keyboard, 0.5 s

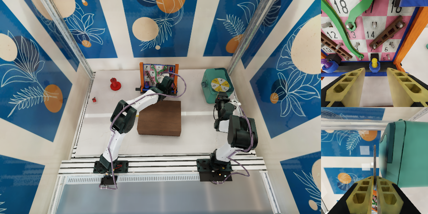R 374 796 563, 12 0 99, 0 100 0, 4. L 20 849 653, 8 62 78, 100 -2 -9, 44. Camera 973, -1 87 50, 100 1 0

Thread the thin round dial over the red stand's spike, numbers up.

R> f1 x4
